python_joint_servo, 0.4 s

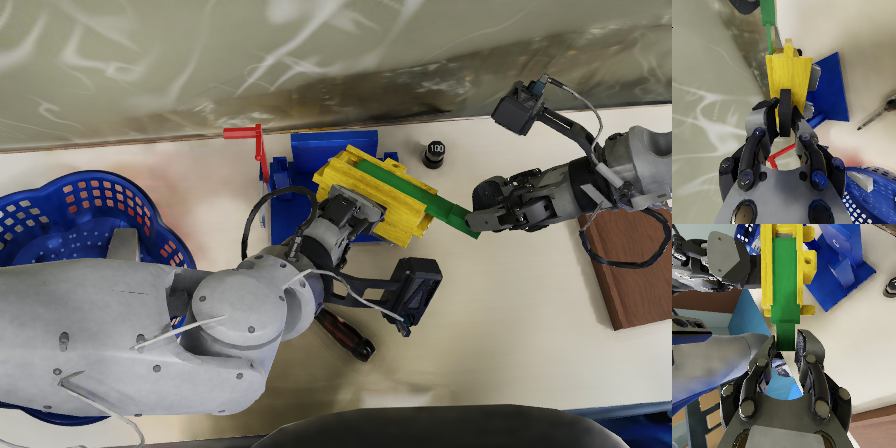R joints 45 -44 -58 -94 56 -37 45, 404 -128 199, -9 79 -60, 63 -42 -65, 26. L joints -37 -56 34 -131 49 6 -45, 405 5 209, 64 -44 -63, -57 28 -77, 15. Camera 189 27 908, 28 0 -96, 0 -100 0
right.servo_j([0.791, -0.773, -1.013, -1.645, 0.971, -0.644, 0.788])
right.gripper.move(0.026)
left.servo_j([-0.650, -0.984, 0.588, -2.281, 0.848, 0.113, -0.779])
left.gripper.move(0.015)

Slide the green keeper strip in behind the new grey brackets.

right.servo_j([0.723, -0.830, -0.939, -1.598, 0.987, -0.610, 0.783])
right.gripper.move(0.000)
left.servo_j([-0.650, -0.984, 0.588, -2.282, 0.848, 0.112, -0.779])
left.gripper.move(0.000)
